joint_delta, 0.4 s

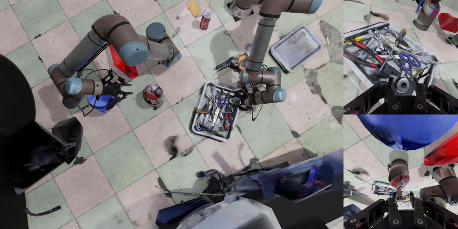R joints 9 -63 87 -251 72 19, 260 -580 267, 21 69 -69, -95 30 1, 39. L joints 61 -54 96 -135 -127 -117, 551 -31 44, -27 -54 -80, -96 12 24, 55. Camera 580 -477 1444, -8 4 -100, 42 91 0

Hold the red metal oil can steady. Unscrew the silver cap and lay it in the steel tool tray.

R500500500500500500501 L503479490533500503499
